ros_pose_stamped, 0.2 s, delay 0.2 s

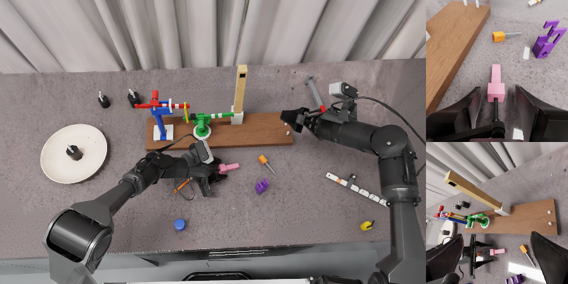R 373 -206 229, 62 54 -57, 13 -79 -60, 90. L 329 -15 19, 20 -75 -63, -96 -27 2, 45. Camera 2 9 852, 45 -1 -89, -3 -100 0
right_pose: {position: {x: 0.3734, y: -0.2064, z: 0.2290}, orientation: {x: -0.884, y: 0.049, z: -0.333, w: 0.324}}
right_gripper: {position: 0.0896}
left_pose: {position: {x: 0.3286, y: -0.0151, z: 0.0193}, orientation: {x: 0.722, y: -0.542, z: 0.337, w: 0.267}}
left_gripper: {position: 0.0453}

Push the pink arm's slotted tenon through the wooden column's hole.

right_pose: {position: {x: 0.3733, y: -0.2063, z: 0.2291}, orientation: {x: -0.884, y: 0.049, z: -0.333, w: 0.324}}
right_gripper: {position: 0.0901}
left_pose: {position: {x: 0.3295, y: -0.0152, z: 0.0203}, orientation: {x: 0.718, y: -0.546, z: 0.341, w: 0.265}}
left_gripper: {position: 0.0017}
